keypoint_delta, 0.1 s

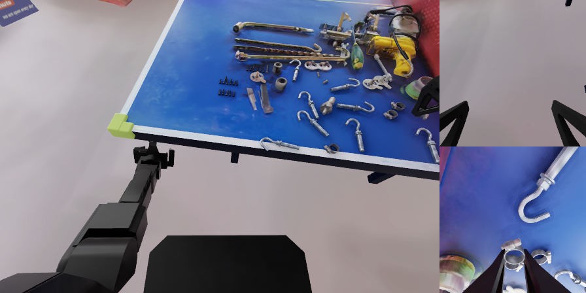R 494 373 317, -3 100 3, -91 -1 -42, 21. L -257 696 386, -11 55 83, 98 18 1, 99. Base. Camera 407, 0 87 50, 100 0 0

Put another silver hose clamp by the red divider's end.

R499504501496501497506501502 L500500500496500500505501500 B500500500
